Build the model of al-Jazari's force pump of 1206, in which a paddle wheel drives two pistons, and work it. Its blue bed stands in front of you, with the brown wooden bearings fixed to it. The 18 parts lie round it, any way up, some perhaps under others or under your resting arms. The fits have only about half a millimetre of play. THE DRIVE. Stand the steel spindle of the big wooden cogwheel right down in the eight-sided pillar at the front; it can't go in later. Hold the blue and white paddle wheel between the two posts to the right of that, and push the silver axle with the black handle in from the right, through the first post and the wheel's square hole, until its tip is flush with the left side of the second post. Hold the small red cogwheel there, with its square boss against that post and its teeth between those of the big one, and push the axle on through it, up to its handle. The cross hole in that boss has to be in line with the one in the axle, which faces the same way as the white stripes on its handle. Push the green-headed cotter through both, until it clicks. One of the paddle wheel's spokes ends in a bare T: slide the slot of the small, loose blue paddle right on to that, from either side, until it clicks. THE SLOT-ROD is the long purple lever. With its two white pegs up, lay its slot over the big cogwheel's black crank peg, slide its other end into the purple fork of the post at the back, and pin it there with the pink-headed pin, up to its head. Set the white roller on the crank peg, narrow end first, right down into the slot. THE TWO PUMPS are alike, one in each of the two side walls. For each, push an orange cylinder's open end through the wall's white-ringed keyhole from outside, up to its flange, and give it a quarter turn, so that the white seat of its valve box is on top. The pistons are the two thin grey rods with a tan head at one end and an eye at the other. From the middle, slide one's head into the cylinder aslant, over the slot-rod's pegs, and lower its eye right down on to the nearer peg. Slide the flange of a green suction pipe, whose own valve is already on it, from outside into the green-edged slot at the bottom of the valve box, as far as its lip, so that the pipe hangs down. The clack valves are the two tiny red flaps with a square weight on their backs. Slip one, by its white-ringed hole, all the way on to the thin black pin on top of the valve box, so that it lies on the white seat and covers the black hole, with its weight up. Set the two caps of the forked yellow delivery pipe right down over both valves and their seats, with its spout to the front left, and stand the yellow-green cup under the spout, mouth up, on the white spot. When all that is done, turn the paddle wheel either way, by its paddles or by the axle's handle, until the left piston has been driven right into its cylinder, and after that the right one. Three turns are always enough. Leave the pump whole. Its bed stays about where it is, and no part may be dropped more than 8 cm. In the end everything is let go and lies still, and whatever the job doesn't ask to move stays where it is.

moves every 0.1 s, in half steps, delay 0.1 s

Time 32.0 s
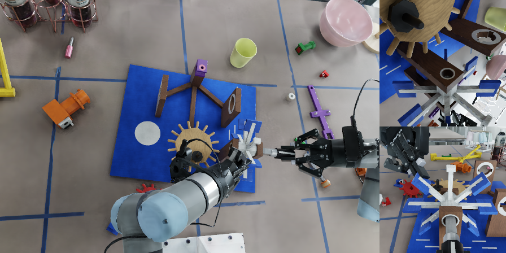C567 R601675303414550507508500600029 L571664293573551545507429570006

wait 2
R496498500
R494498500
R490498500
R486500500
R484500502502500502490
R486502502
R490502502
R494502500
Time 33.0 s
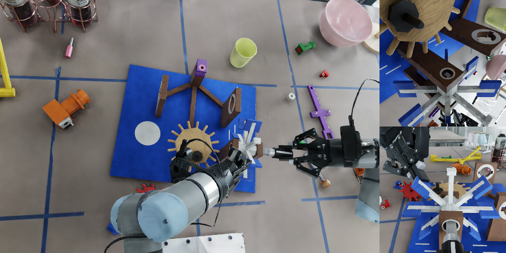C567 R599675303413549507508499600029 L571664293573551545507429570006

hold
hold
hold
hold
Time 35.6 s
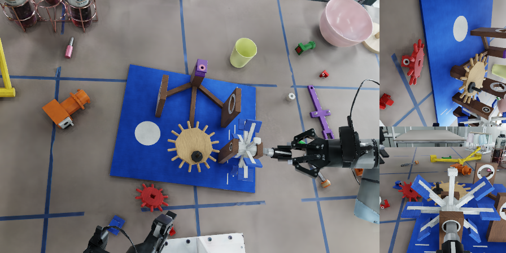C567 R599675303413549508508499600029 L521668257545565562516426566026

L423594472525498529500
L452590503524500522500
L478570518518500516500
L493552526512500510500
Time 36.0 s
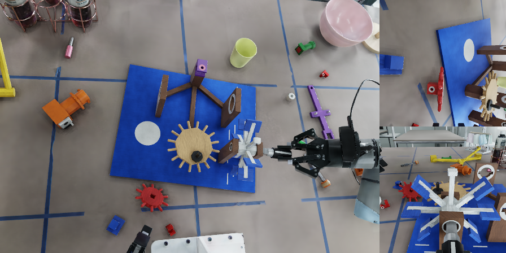C567 R599675303413549508508499600029 L510679252536563569524422558026

L500532522508500506500
L502518514
L502510508
L502504504
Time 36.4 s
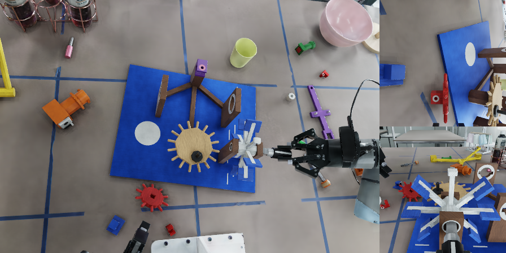C567 R599675303413549508508499600029 L510684255533561572527421555026

hold
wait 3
L504510510
L508518518
L517534538
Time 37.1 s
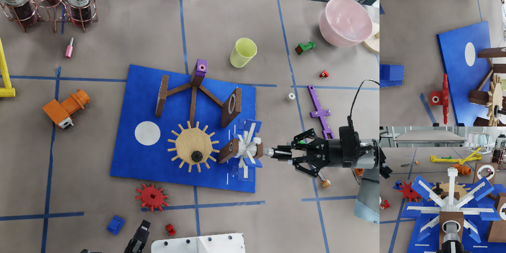C567 R599675303413549508508499600029 L510685255533561572527421555026

L525548555
L529554561
L531556563
L527550557
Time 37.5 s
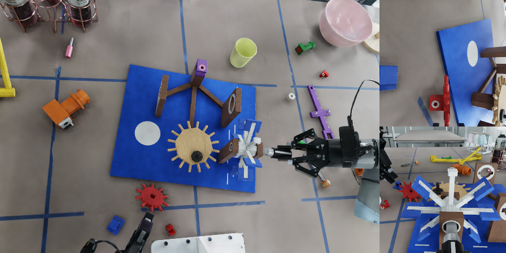C567 R599675303413549508508499600029 L513690261533561572527421555026

L523544550
L519534540
L515526532
L510516520
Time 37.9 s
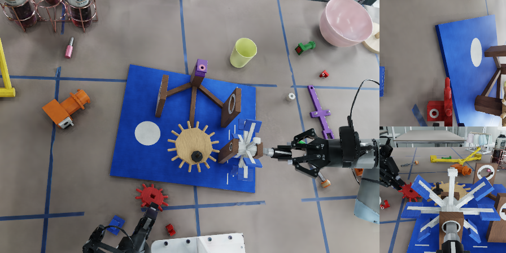C567 R599675303413549508508499600029 L516696268533561572527421555026

L506510512
L502506506
L502502504
hold
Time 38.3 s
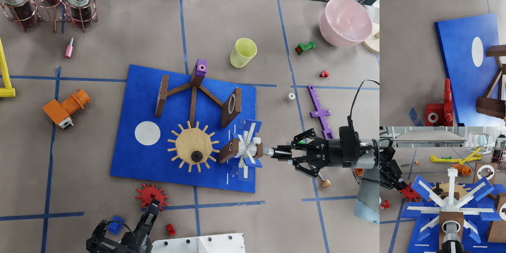C567 R599675303413549508508499600029 L517697269533561572527421555026

hold
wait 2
L498500498500500498474
L498500498500500498474
L498500498500500500474
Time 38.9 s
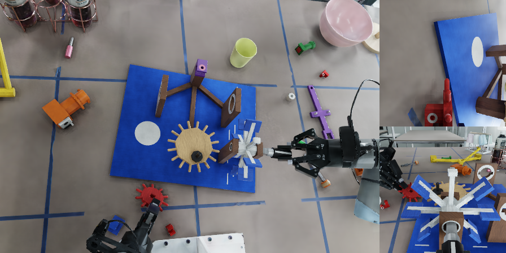C567 R599675303413549508508499600029 L517697269533561572527421555026

hold
L498500498500500500485
L498502500500500500490
L500488500500500500490
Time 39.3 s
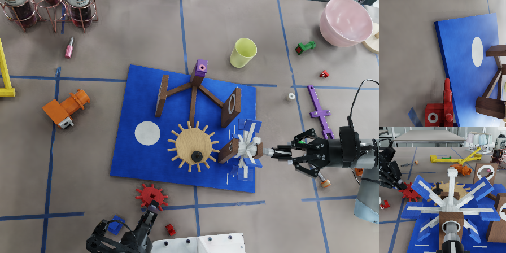C567 R599675303413549508508499600029 L517697269534561572527421555010

L500478500500500500490
L502442502
L504410502
L510380510
L516360516
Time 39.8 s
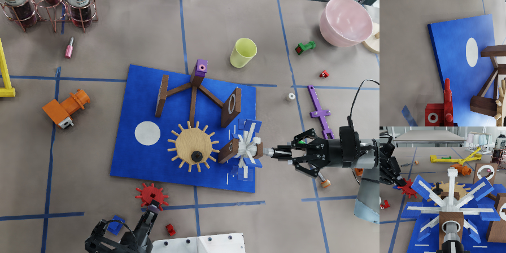C567 R599675303413549508508499600029 L517691269534561572527421555010

L527354531488492494490
L539354541476482486490
L559354563451458473490
L576352582429434463490
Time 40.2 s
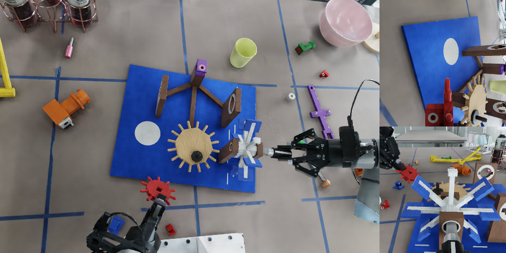C567 R599675303413549508508499600029 L520675272533563570524423559010

L590360596411406456490
L594368604401384456490
L594384604399364460490
L592396604401352466490
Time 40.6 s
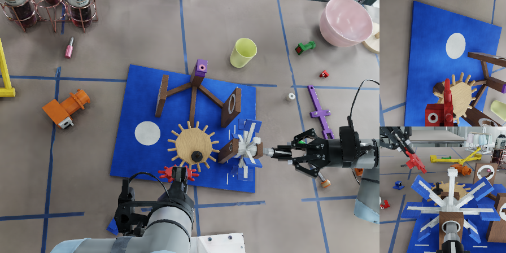C567 R599675303413549508508499600029 L531660283524580555488446584010

L592412600407340472490
L592426598412336480490
L588446590422340486490
L584462584432348493490
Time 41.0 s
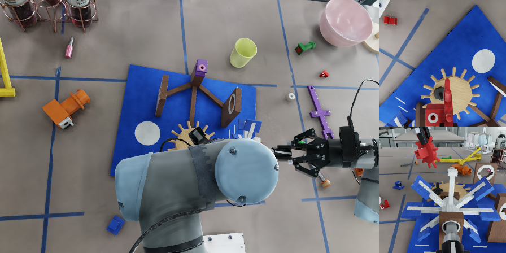C567 R599675303413549508508499600029 L542650295507596528432485571010

L575484572444370497490
L565502561456392499490
L555532549470426499490
L547558541482454500490
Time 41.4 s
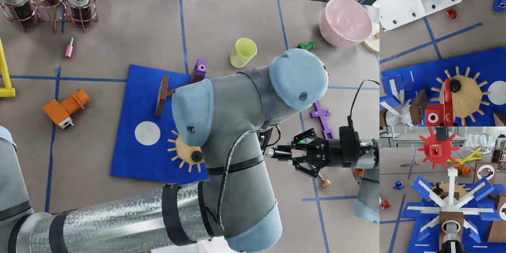C567 R599675303413549508508499600029 L552649304500600503402499521010

L537572531492476500490
L530578523496488500490
L520566514
L514552508
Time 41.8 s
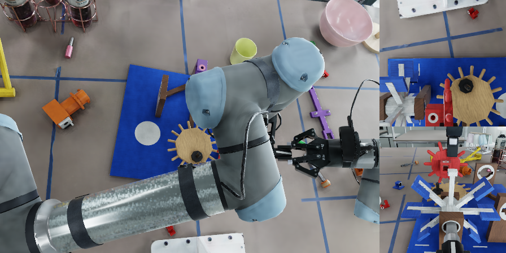C567 R599675303413549508508499600029 L556656307499600499401499511010

L508534504
L504522502
L502512502
L502506500
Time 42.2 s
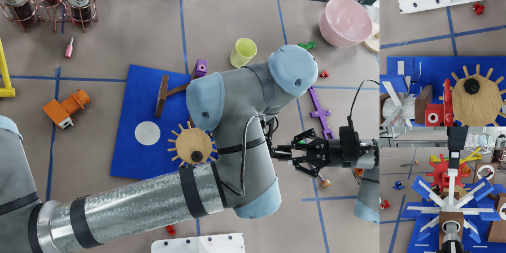C567 R599675303413549508508499600029 L557661308500600499401500510010

hold
hold
hold
hold
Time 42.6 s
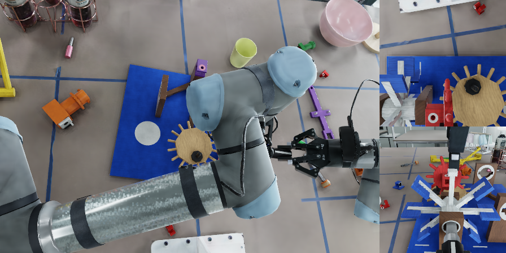C567 R599675303413549508508499600029 L557662308499600499400500510010

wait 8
L502508502
L502520502
L502532500
L502544500
L500546500
L500542502
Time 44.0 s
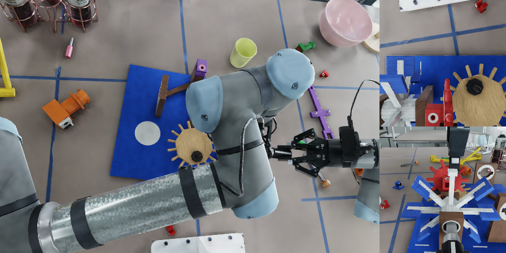C567 R599675303413549508508499600029 L558664308500600499401500510010

L500538502
L500534502
L500526502
L500520502
